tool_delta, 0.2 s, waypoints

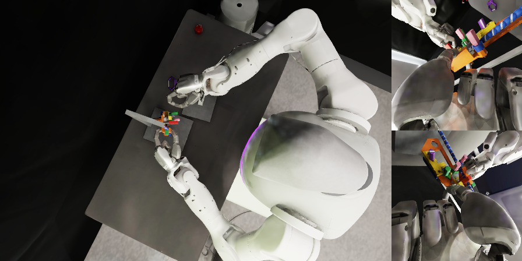R -91 884 189, -54 60 -59, 80 14 -59, 0, tips -43 -84 191, -43 -87 190, -29 -70 100, -9 -76 95, 8 -85 85. L -119 904 82, 12 20 97, -99 3 12, 32, tips -47 77 195, -46 119 195, -23 78 97, -4 79 90, 17 85 83. Camera 1089, 0 100 9, 100 0 0

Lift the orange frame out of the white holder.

R499507499502500496500 L500499500500500500468t500500500i500500500m500500500
